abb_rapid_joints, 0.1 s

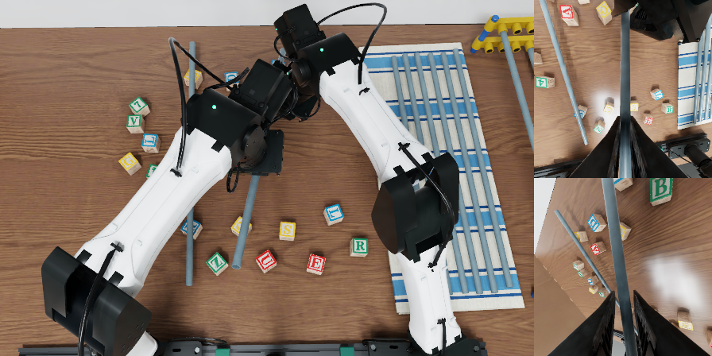R joints 26 133 126 -62 -19 55, 460 21 150, 17 42 -89, -41 -79 -45, 24. L joints -34 100 96 -71 1 -27, 317 44 214, 21 -15 -97, -11 -99 13, 12. Camera 17 31 925, 35 0 -94, -1 -100 0
T_ROB_R: MoveAbsJ [25.8,133.1,125.6,-62.5,-18.8,55.1], vmax, fine, tool0;
T_ROB_R: g_MoveTo 24.0;
T_ROB_L: MoveAbsJ [-33.8,100.3,96.0,-70.8,0.7,-27.2], vmax, fine, tool0;
T_ROB_L: g_MoveTo 12.0;

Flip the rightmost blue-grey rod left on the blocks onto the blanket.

T_ROB_R: MoveAbsJ [25.5,132.5,125.8,-63.2,-18.0,51.7], vmax, fine, tool0;
T_ROB_R: g_MoveTo 40.3;
T_ROB_L: MoveAbsJ [-34.0,99.8,95.3,-71.0,0.6,-26.3], vmax, fine, tool0;
T_ROB_L: g_MoveTo 0.0;
